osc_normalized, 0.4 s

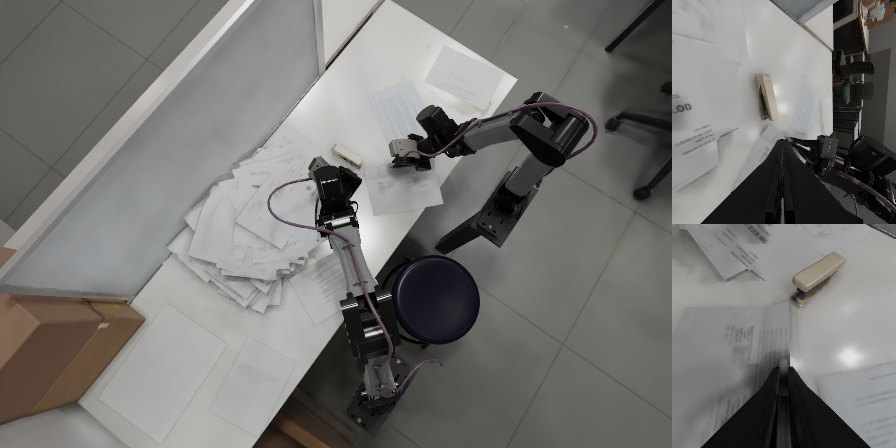R 317 -233 29, 47 50 -72, 73 -68 1, 8. L 399 -92 132, 28 -72 -63, -9 -67 73, 0. Camera 204 217 1166, 13 -17 -98, -80 -60 0

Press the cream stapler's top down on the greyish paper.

[0.035, -0.003, -0.007, 0.000, 0.000, 0.000, 1.00, 0.008, -0.020, -0.012, -0.003, -0.004, 0.003, 1.00]
